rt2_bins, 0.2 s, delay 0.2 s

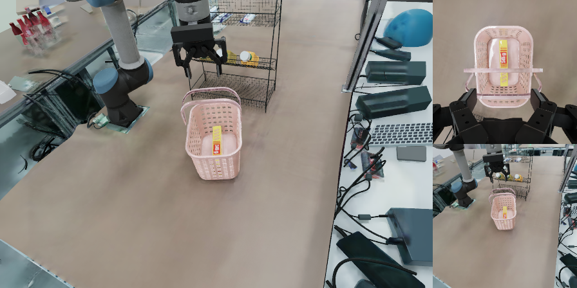R 566 -88 396, 0 0 -100, -92 -39 0, 74. Camera 883 -595 763, -35 56 -75, 90 42 -11

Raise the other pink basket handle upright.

0 127 129 126 128 129 128 0
